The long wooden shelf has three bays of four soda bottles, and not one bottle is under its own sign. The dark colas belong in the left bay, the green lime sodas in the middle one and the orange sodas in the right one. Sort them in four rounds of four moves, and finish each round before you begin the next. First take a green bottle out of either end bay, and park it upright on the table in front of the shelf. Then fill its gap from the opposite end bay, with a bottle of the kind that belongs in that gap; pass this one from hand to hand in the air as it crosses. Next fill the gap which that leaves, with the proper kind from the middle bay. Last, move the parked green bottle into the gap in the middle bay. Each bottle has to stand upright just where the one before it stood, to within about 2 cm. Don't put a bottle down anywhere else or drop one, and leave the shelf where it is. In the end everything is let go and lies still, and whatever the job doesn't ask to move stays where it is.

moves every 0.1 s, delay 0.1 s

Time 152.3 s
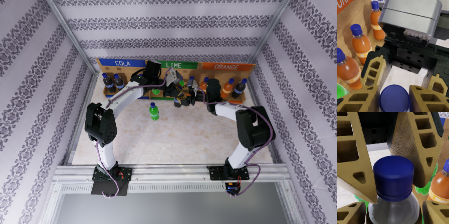C559 R504662378404514526526501597079 L509652377589544509511497401028

R504517498493501497500 L503478500506502495490
R515515495493501497500 L492479506506502495490
R527513491493500497500 L482482510506501495490
R537510489492502497500 L470482516505497495490
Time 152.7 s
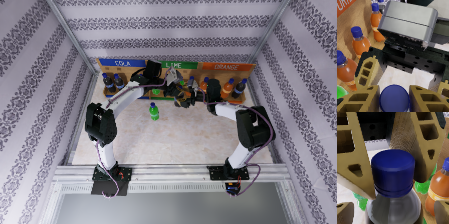C559 R506663378405515528528502596079 L510651377589544509511498401028

R539505486493502498500 L461483521505494496490
R524502489492507497500 L455484522505490496490
R510502494491512496500 L454484517506488496490
R493503503489518495500 L454483512506485496490
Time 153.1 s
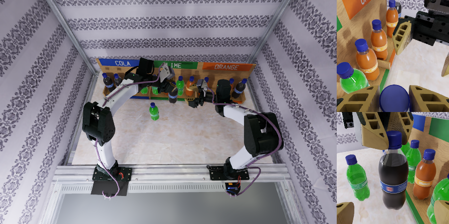C559 R517660377408516536537501593079 L498654386588545518522496403028

R484506512488524494500 L454473511508482495490
R477510517486527494500 L452463512511479494490
R478511522486530493500 L451460514513478494490
R482507527488532493500 L450463513513476495490
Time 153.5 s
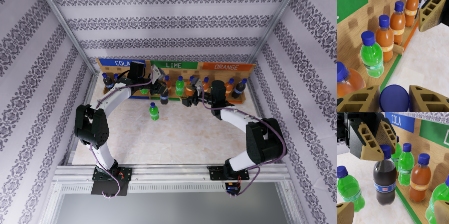C559 R508659379417523551554505584079 L485656389582546534541494409028

R483500530490533493500 L449467512512475495490
R486499531491533493469 L448471511511473496490
R488505530490533492469 L447470511511472496490
R491516530488534491483 L446468512512472496490
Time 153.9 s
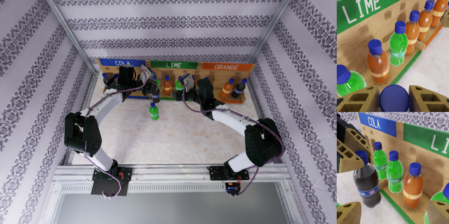C559 R499651385434525571574505567049 L472656391571547553562495421028

R493525528487534490500 L445467512513471496490
R497528526487534489500 L444468512513471497490
R501527525488533489500 L444468511513471497490
R504526523489531490500 L444469511513471497490
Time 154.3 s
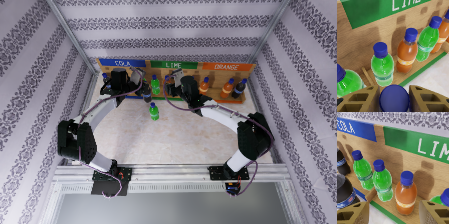C559 R493652392457534584590505544049 L458656393554548569580496440028

R506526520490529490500 L443469510514471497490
R507528517491522491500 L442468511514472498490
R506529515493514491500 L442468512514473498490
R505529513493509492500 L446466520514475498490
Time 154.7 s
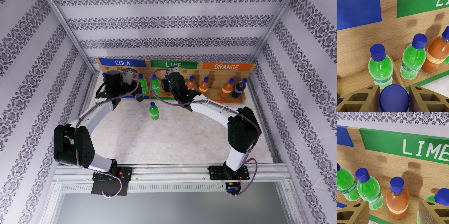C559 R492654398477538590597503523049 L443657397533548581593497464028

R503527512494505493500 L450467525514476499490
R501524512495504494500 L461467534514478499490
R501523511495503494500 L470468544514479499490
R501522512495503495500 L479467551514483499490
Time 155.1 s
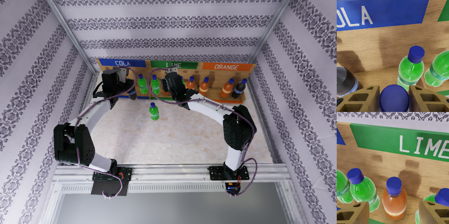C559 R491655400479539589597502522049 L435658403518548586598498480028

R502522512495503495500 L485464551515487499490
R503522510495503495500 L490469545515491499490
R504522508495502495500 L491476540515494499490
R505521507495502495500 L492487528514495499490
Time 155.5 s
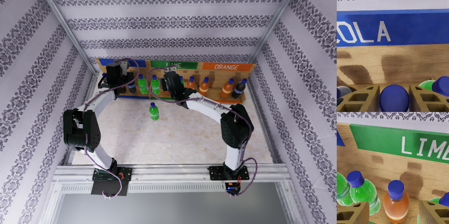C559 R490656401479539590598502522049 L433660417511547587599498489028

R505520506495502495500 L493492520514496499490
R505520506495502495500 L492486513514497500490
R504520505495502495500 L492485508512497500490
R504519504496502495500 L492489503509497500490
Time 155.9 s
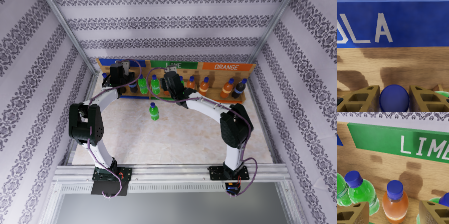C559 R491658403480541589598502521049 L433665420511546588599498489028

R503513502497501496500 L492494502507497501490
R503505501 L492497500505497501490
R502499501 L491497501505497501490
R501497501 L492495500505497501490
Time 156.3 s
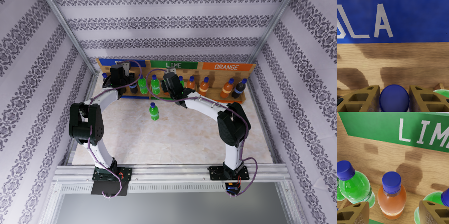C559 R492662403482544588598499521049 L433667420510547588599498489028

R500497500 L492498500504497501490
R500498500 L492501499503497501490
L492502499503497501490
L492502499503497501490
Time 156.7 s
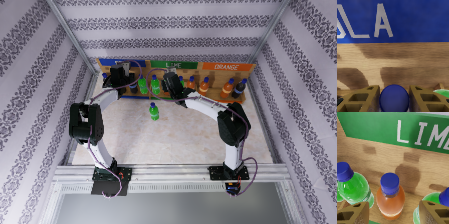C559 R492661403483544588598499520049 L433667420510547588599498489028

L492502499503497501490
L491502499503497501490
L492502499503497501490
L492502498502497501490
L494502498
L495502497
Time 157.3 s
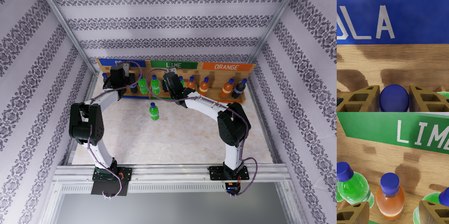C559 R492661403483544588598499520049 L433667420510544590600498490028

L496502497
L496502497
L496502497
L497502497
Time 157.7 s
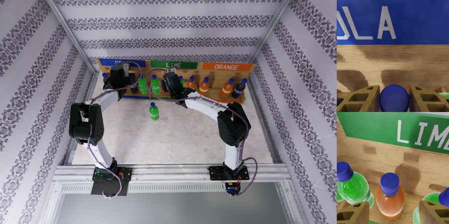C559 R492661403483544588598499520049 L432667420509543590600498491028

L497502497
L497503497
L497502497
L497502497
L498502498
L498502498
L499502498
L499502498
